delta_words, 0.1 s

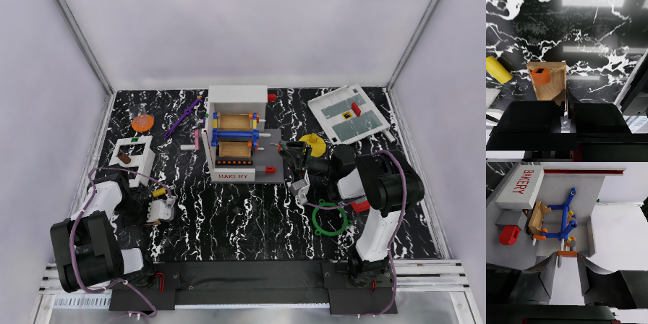R 112 815 537, -96 2 28, -3 -100 0, 40. L -335 937 345, 26 97 1, 3 0 -100, 3. Camera 959, -1 86 52, 100 1 0

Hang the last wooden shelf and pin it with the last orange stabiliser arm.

R right 0 tipaway 0 close 40 L up 3 near 1 ccw 1 close 3
